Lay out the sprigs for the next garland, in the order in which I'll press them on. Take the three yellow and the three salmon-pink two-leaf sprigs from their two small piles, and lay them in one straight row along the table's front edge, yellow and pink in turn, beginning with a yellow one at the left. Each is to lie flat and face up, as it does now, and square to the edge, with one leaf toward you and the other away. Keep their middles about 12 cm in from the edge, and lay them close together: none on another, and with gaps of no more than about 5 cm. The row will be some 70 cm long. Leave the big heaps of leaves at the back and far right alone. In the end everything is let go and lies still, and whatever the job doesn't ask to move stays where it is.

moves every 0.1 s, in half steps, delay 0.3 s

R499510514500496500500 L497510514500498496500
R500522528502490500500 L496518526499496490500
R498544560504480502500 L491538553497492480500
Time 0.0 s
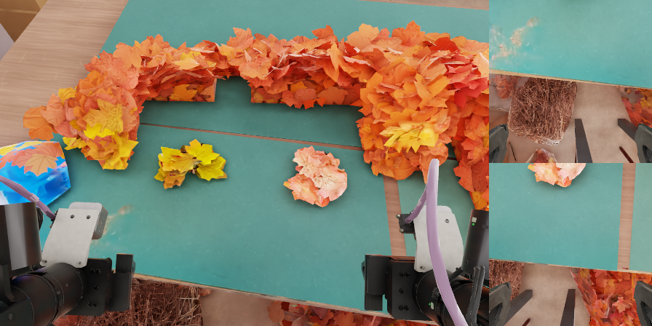C559 R557619277504589546600497498090 L448620278499588547600501501090

R495558586506472502500 L489554573496488470500
R493572619510462503500 L488570601495484460500
R493578639516454503500 L489578617497482454500
R491582651520448503500 L490580631501480450500
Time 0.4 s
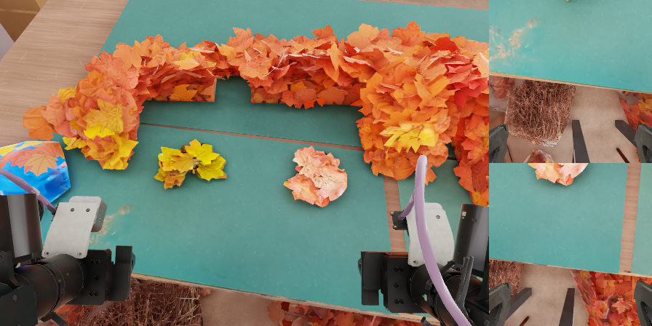C559 R557625282501590543600498503090 L446625284502589545600496504090

R488582655522446505500 L490576635503478448500
R488580657524444504500 L489566641507476447500
R488574659524444504500 L489558645509476445500
R488562659528444504500 L489556641507476445500
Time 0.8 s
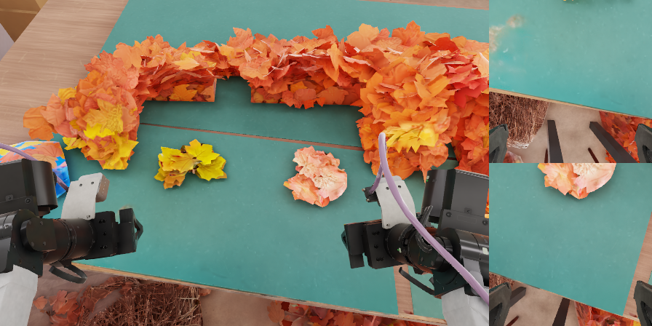C559 R556643302489590542597501524090 L443642301517591539596475516090

R488558655528444504500 L490556635505476448500
R484554635524448504500 L493550617503478452500
R483552619520452505500 L494542603503482454500
R484542593516460505500 L497530582501484460500
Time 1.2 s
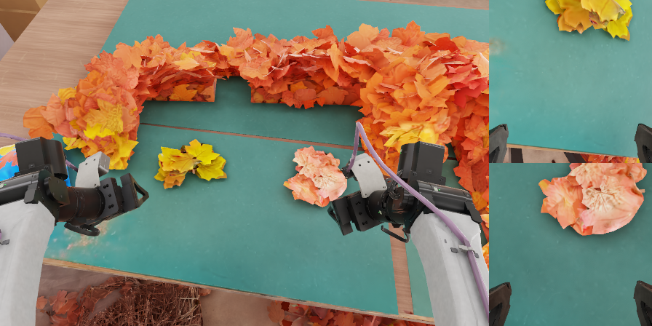C559 R556659325475587542589503546090 L439655322532585542584454528090

R485534573512466505500 L496524570502486464500
R483524543508472505500 L501514548500490472500
R482516525504478506500 L504510534500494476500
R481512511500482506500 L503504522501496482500
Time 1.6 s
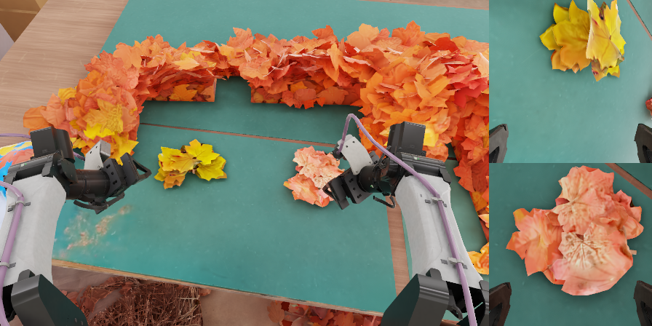C559 R557669344467583544578498563090 L437664338543578546572440536090

R483508511500486506500 L503502518501496484500
R484508505498490506500 L501502512499498488500
R484508499498492506500 L501502508499498490500
R484506497498492506500 L502502504499500490500
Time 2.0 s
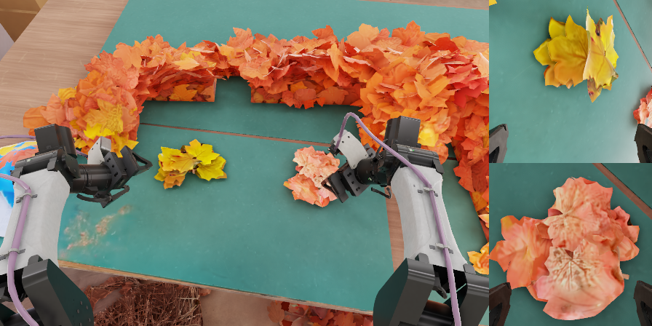C559 R556671347464583544574497567090 L437665341546575547567436537090

R486504499498494506500 L502502500499500490500
R486504499498494506500 L502502500499500492500
R486504499498494506500 L502504500498500492500
R488504499498496506500 L502504500498500492500
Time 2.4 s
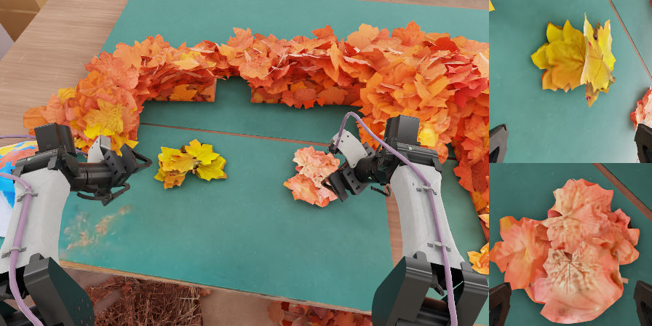C559 R556671347464583543573497568090 L437665342546575548567435537090

R490504499 L502504500
R492500501 L504502498
R496498500
R498498502
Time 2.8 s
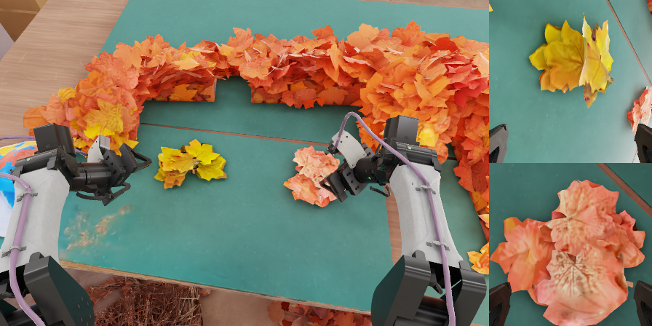C559 R555672347461582541572500569090 L437666343549573547564433538090

hold
hold
hold
hold
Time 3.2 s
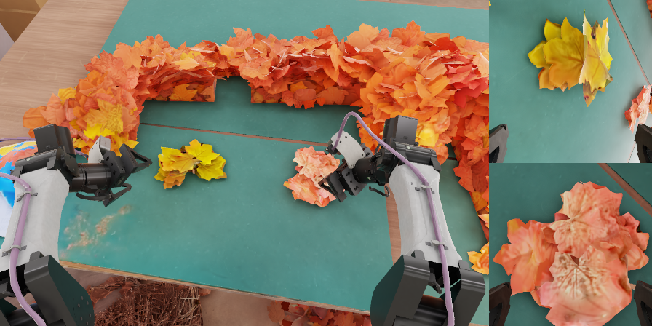C559 R554672347460582542572500569090 L438665342549573547564433538090

R489508519506500502500 L505508520504502500485
R476514538510498503500 L510518537508502498485
R462522565516498505500 L515528555510504495474
R453526583521500509500 L520534563512504493482
R453522587523502509500 L526530564514506493477
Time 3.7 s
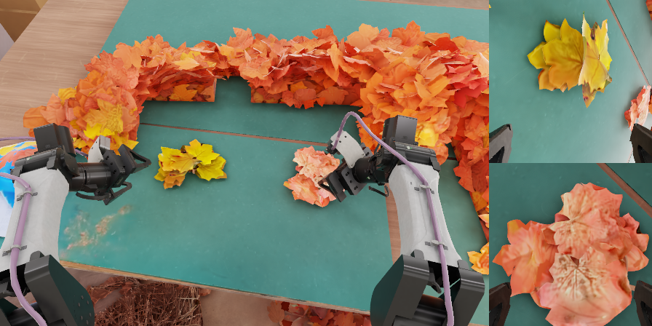C559 R553673348459581542571499570090 L437666344549572548563432537076

R457516585525504510500 L530524558514506495486
R470512572521504509500 L531518550510504497485
R480510561518504507500 L531516544508502499491
R487514547512504505500 L530514534506502500489
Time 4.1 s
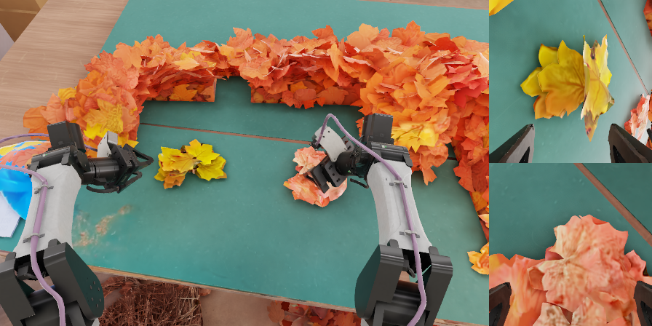C559 R545679359456576547569496572090 L439672353553569550562429534046

R490520535508506503500 L528516528504502500493
R492520527504506502500 L524516525504500500490
R491518523504504502500 L520514525504500502493
R497506520504504502500 L515510519
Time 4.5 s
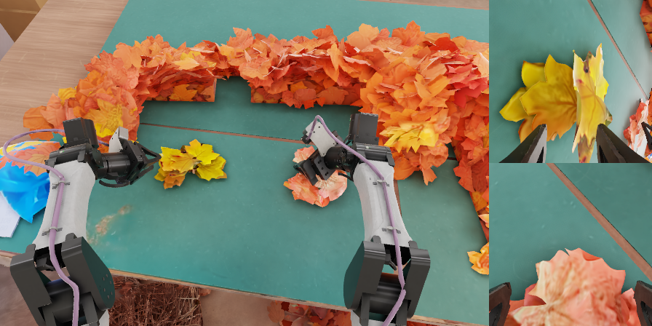C559 R541683366454572552570493571090 L444675358554568550561428532032

R503500514504504500500 L509506513
R507496510504506500500 L505504510
R506494508 L501502508
R506496508 L501502508
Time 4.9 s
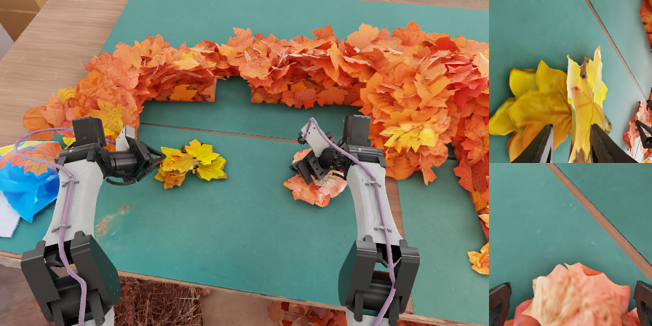C559 R539686368454572552570493571090 L446676360554567550561427531025

R506488508 L501502508
R507484510 L500504506
R506486506 L502504506
R504484506 L500504504
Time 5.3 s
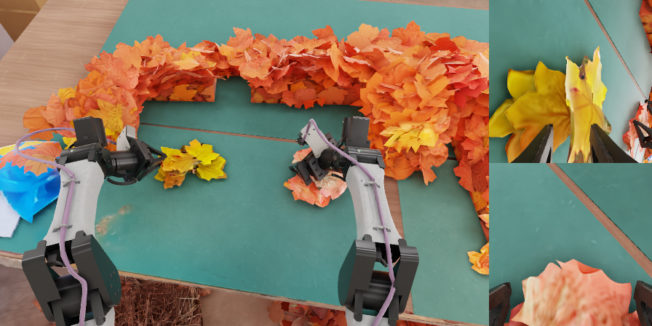C559 R539687368454571552570494571090 L446676360554567551561427531025

R504484504 L500506500
R504482504 L498504500
R502482502
R502484502
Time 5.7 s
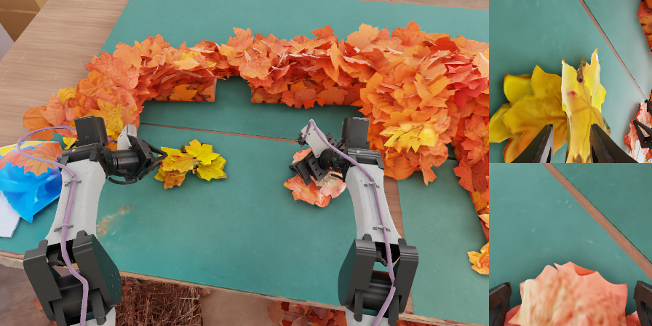C559 R540688369455572553571494570090 L447677361554567551562427530025

R502490502
R500496500
hold
hold
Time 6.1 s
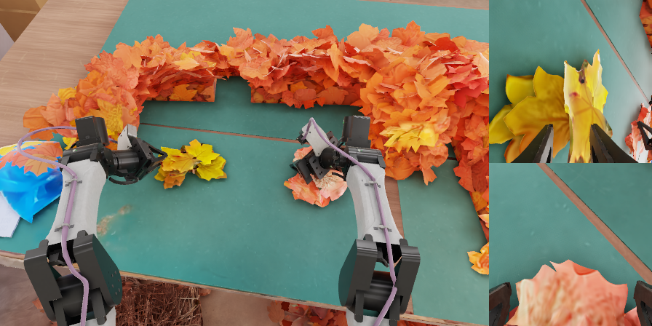C559 R540686369455571554571492570090 L446677361553567552562428530025

R500502500500498500495 L500500498500500498495
R500502500500498500495 L500500498500500498495
R500502500500498500494 L500500498500500498494
R500504500498500500494 L500500498500500498494
R500506498498500500494 L500500498500500498494
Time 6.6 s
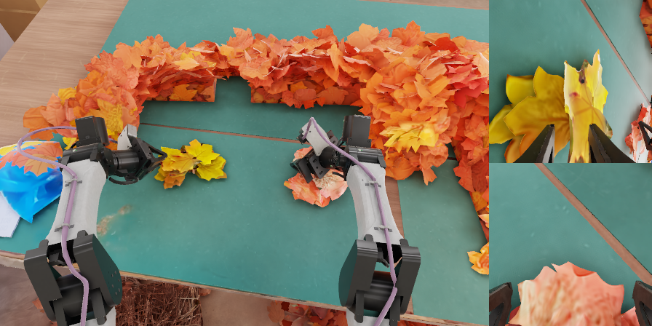C559 R540685369455571554571492569086 L446677361553567552562428530021

R500510498498500500494 L502500498500500498494
R500514496496500500494 L502500498500500498494
R500516496496500500494 L504500498500500500495
R500514496496500500494 L502496500500500500495
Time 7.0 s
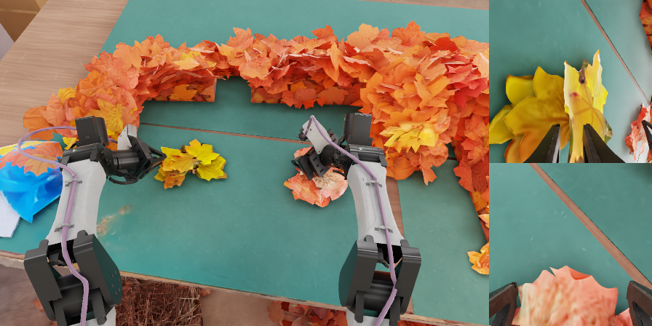C559 R540684370455570555571491569078 L446677361553567552562427530013

R500514498498500500494 L502492500502500500495
R500514498498500500494 L498488502502500500495
R500512498498500500494 L498490500
R500512498498500500494 L498494500
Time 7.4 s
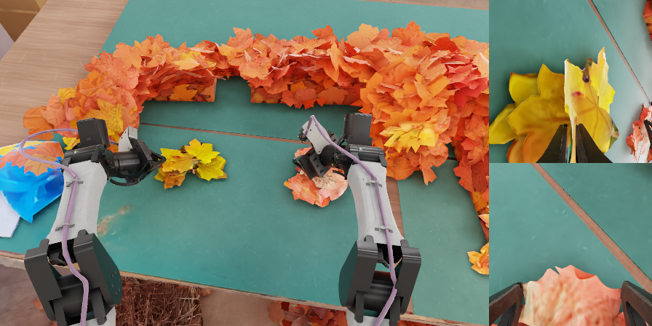C559 R540684369455571555571492569069 L447678361554567551561427531003

R500512498498500500494 L498494500
R500512498498500500494 L498494500
R500510500498500500494 L496494500500500502507
R500508500500500500494 L496494500
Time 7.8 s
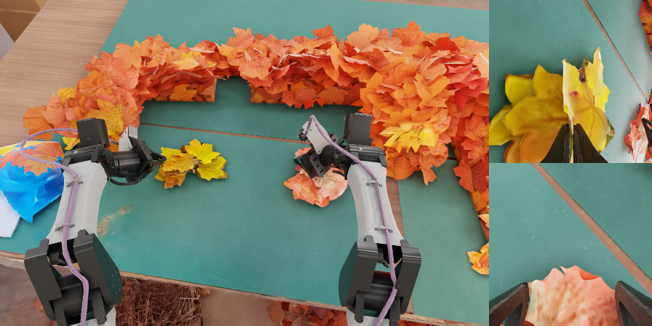C559 R540684369455571554571492569060 L447678361555566552561426530002

R500502500500500500494 L498496500
R500494500502500500494
R500494502502500500494
R500494502502500500494
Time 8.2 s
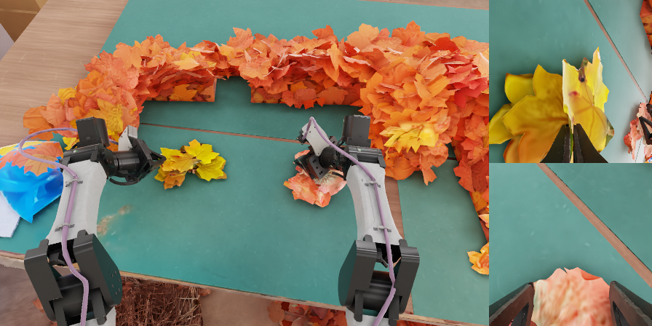C559 R540686369455571554571493570052 L447677361554567551561427531002

R500490502502500500494
R500490502502500500494
R500490502502500500494
R500490502502500500494
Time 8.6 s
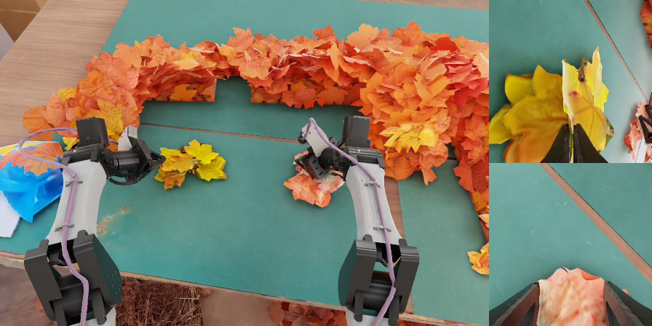C559 R540687369455572553571493570044 L447677361554567551561427531002

R500490502502500500494
R500490502502500500494
R500490502502500500494
R500490502502500500494
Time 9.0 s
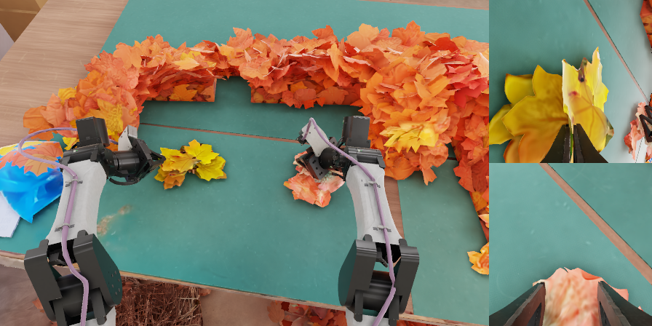C559 R540687369455572553571493570036 L447677361554567551561427531002

R500492502502500500494
R500492502502500500494
R500492500502500500494
R500492500500500500494
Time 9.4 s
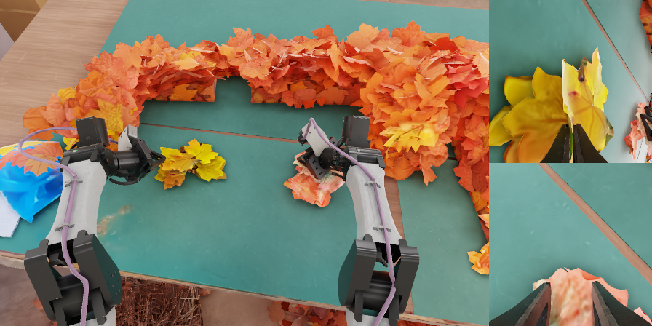C559 R540687369455571554571493570027 L447677361554567552561427530002

R500492500500500500494
R500490500500500500494
R500490500500500500494
R500492500500500500494
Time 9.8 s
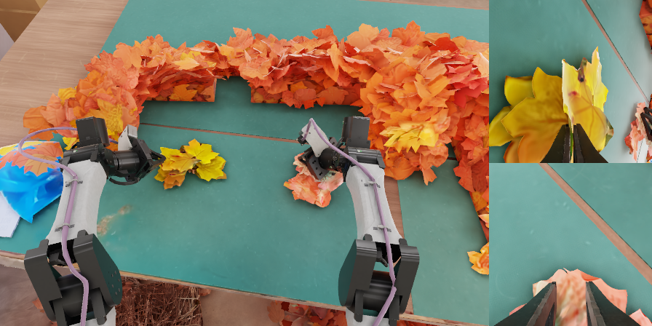C559 R540687369455571554571493570019 L447677361554567552561427530002

R500492502500500500495
R500494502500500500495
R500500500500500500495
R500512496498500500495
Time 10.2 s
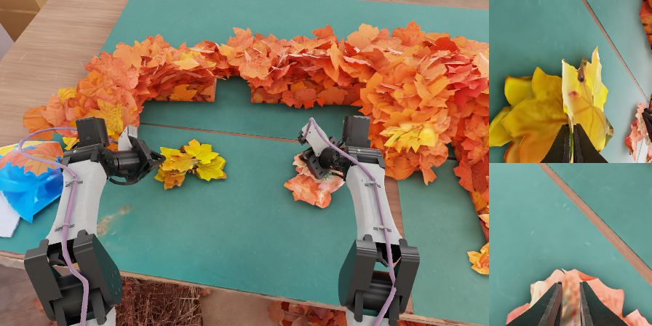C559 R540685369455571554571492570010 L447677361554567552561427530002

R500516494496500500495
R500496496498500500500 L500480498
R500472498502500500500 L500464498
R500452494 L500444498
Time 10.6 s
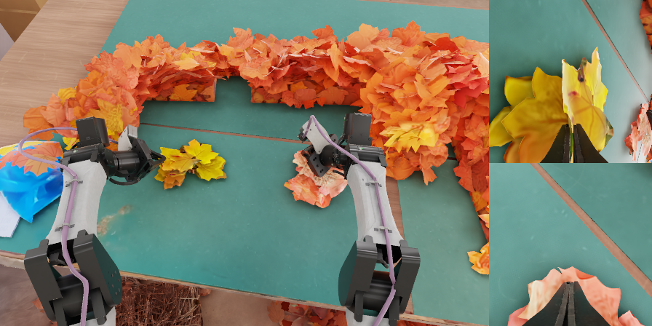C559 R540685369455571554571492570000 L447677361554567552561427530002

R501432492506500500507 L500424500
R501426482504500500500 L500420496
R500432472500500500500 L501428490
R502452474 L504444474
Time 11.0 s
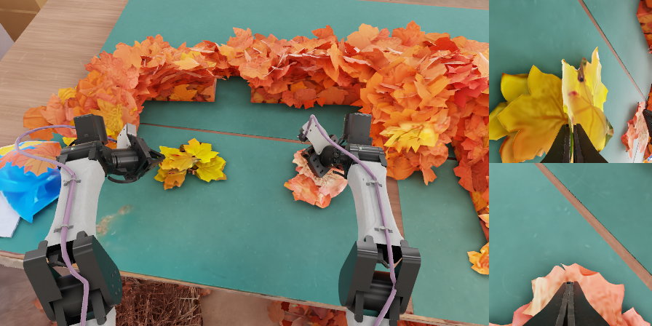C559 R540682369455571554571492570000 L446671361554567552562427530002

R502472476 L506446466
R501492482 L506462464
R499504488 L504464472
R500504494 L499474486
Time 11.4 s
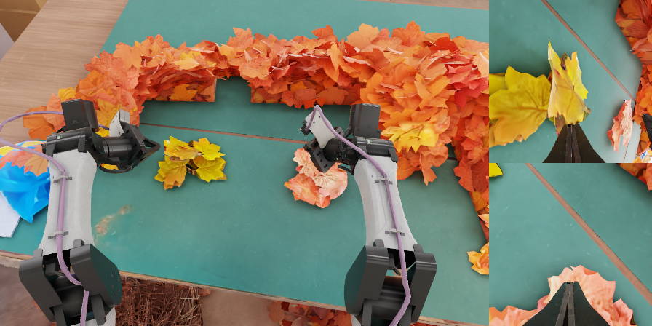C559 R540671365455571555571491569000 L447661358554567551562427530000

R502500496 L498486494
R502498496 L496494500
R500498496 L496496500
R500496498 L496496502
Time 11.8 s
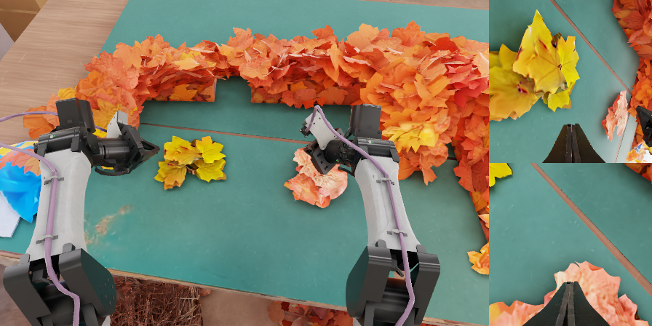C559 R539671364455571554571492570000 L448657356554567551562427530000

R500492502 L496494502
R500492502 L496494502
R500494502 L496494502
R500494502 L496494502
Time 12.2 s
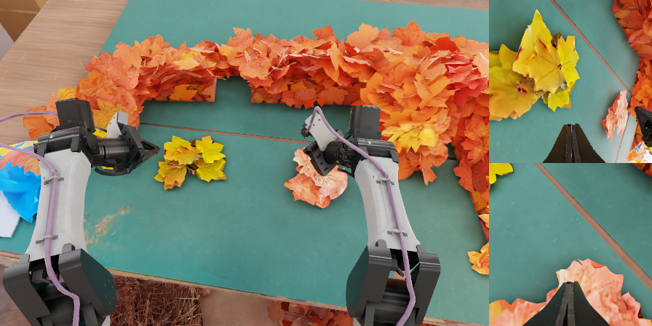C559 R539672364455572553571493570000 L448658356554567551562427531000

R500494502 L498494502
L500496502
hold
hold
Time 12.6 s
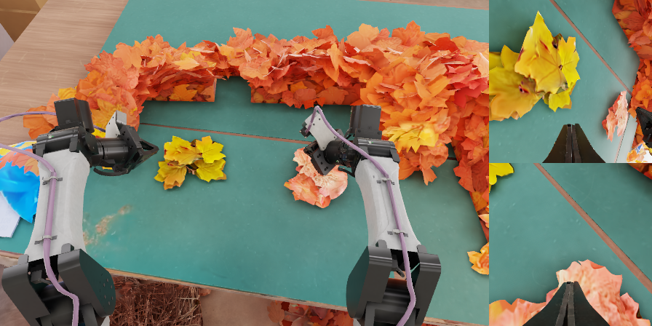C559 R539672364455571554571492570000 L447657356554567551562427530000

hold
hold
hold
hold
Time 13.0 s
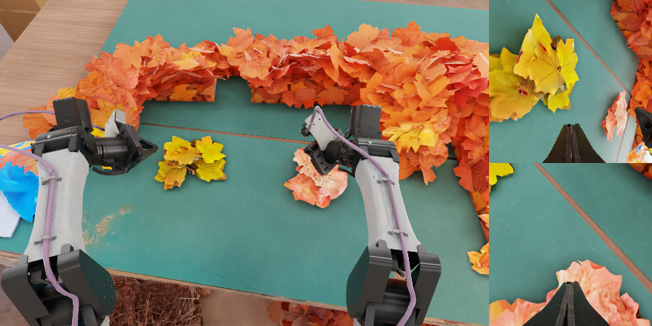C559 R539671364455571554571492570000 L447657356554567552562427530000

R500498502500500500522 L498518504497500514500
R500500500500500500522 L493530508498500530500
R500504500498500500536 L487546513497498544500
R500510496498500500523 L485566513493498551500
R500508498498500500535 L487574515491498555500
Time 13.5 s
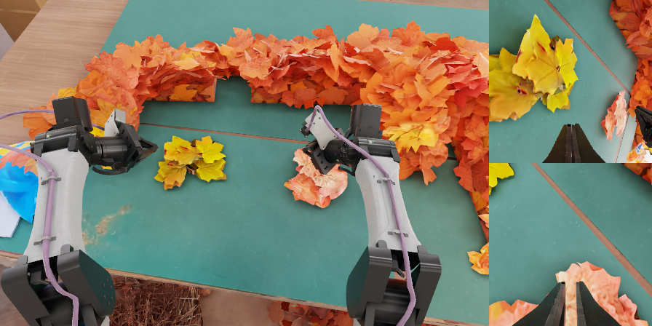C559 R539670364455571554571492570026 L446656357550569553566430529000

R500510498498500500523 L481576517492496557500
R500510498498500500535 L475580518492496559500
R500510498498500500523 L469582520492494561500
R500510498498500500513 L467588520492494561500
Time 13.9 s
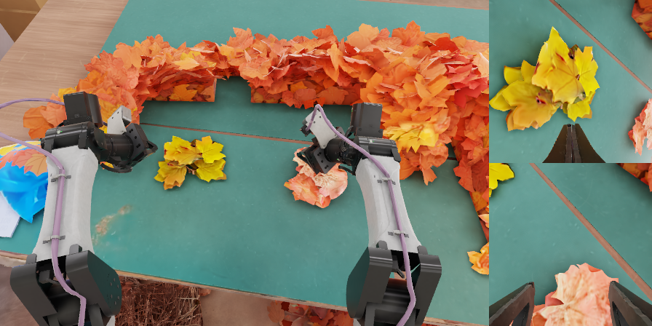C559 R539670364455571554571492570071 L446661358533579551580448529000

R500510498 L467590518492494561500
R500510498 L467594518492494557500
R500508498 L469594516491494553500
R500506500 L471584512493494541500
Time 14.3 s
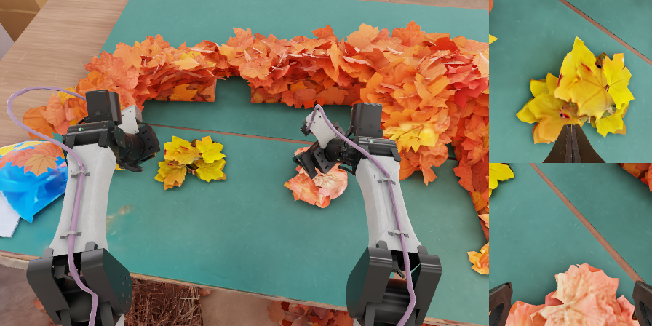C559 R539670364455571554571492570088 L444666360514585551590468529000

R500504500 L476580507492494529500
L478572507493494518500
L484568507495496514500
L488568507495496510500
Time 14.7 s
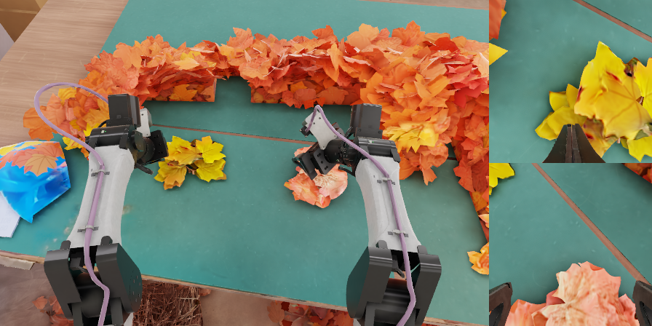C559 R539671364455571554571492570088 L442673362499587550594484529000

L490558503495496508500
L492560502493496508500
L494562502493496508500
L494564502493496508500
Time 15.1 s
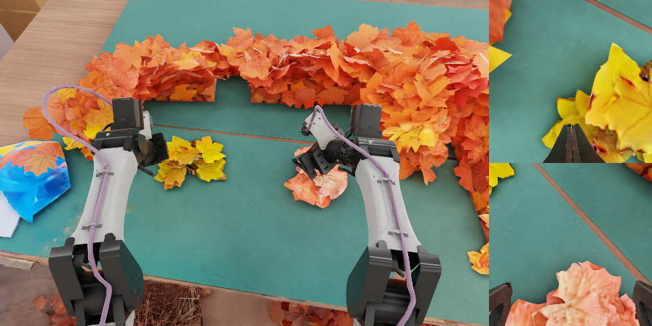C559 R539671364455571554571492570088 L441676363497586551595487529000

L494556504494496506500
L496544504496496506500
L496538504496496506500
L496536504496496506500
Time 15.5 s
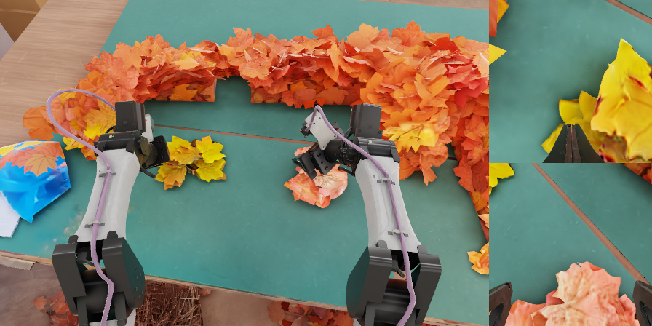C559 R539671364455571554571492570088 L441680363496587549595488529000

L496536502496496506500
L496536502496496506500
L498532500496498506500
L498524498
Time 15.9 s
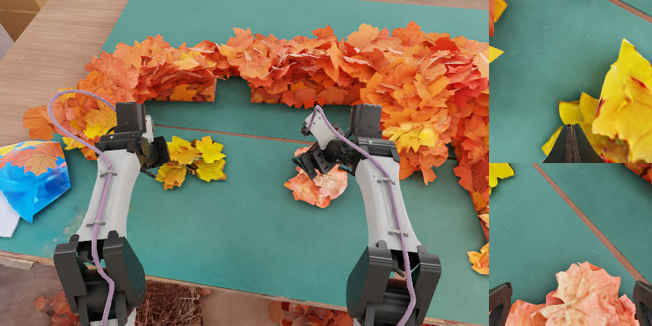C559 R539671364455571554571492570088 L441680364496587549595488530000

L498514498
L498508496
L498506496
L500504496
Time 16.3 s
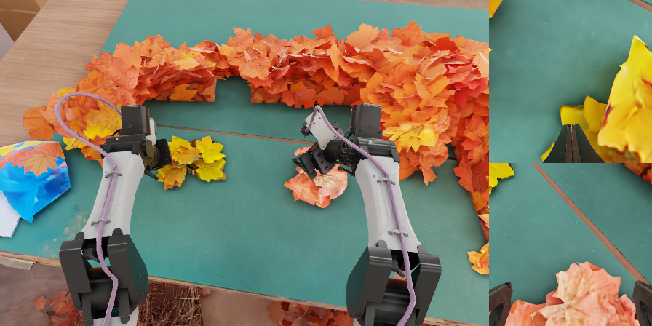C559 R539671364455571554571492570088 L441684364493587548595491530000

hold
hold
hold
L514498495
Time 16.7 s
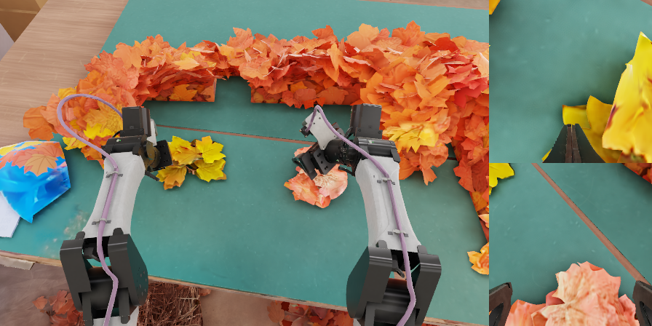C559 R539671364455571554571492570088 L440685364493588548595491530000

L527498490
L539494490
L548472495
L548456499510498499500
L550456495508498498500
L546456495508496498500
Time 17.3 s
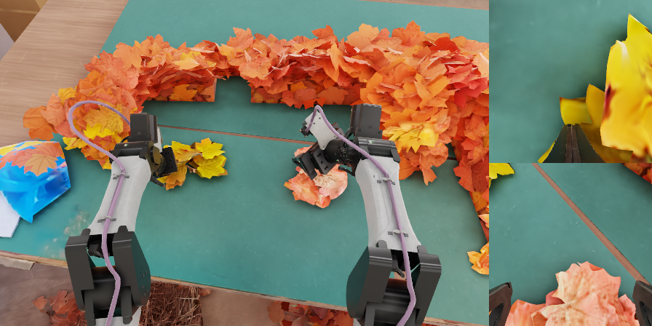C559 R539671364455571554571492570088 L444690361492589544595493530000

L544456497508496498500
L544456495508496498500
L544456495508496498500
L540456495508496498500
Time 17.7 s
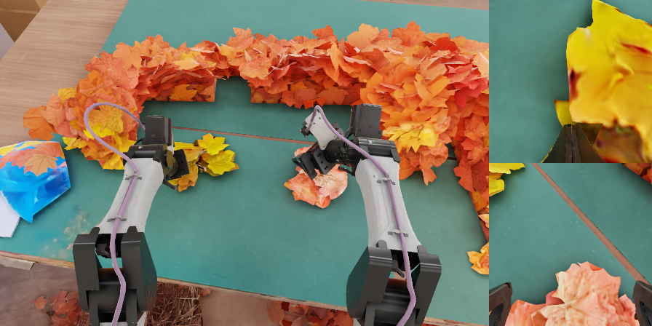C559 R539671364455571554571492570088 L452690360493589545595493530000

L534456498508496499500
L516446501508496499500
L500438506508496499500
L492414506508496498500
